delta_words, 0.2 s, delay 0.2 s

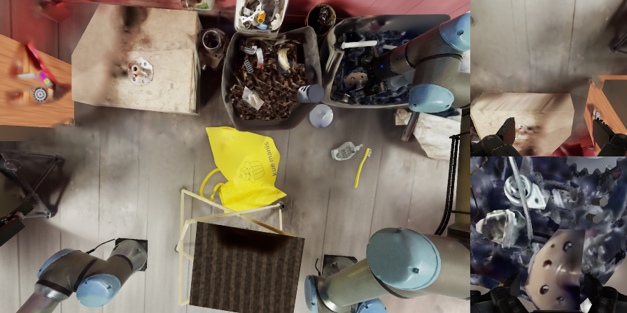R 423 755 208, -17 99 -4, 26 0 -97, 76. L -526 435 -150, 2 89 45, -100 -1 6, 88. Camera 862, -2 100 -9, 100 2 0

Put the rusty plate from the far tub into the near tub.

R down 5 near 1 tipaway 0 close 4
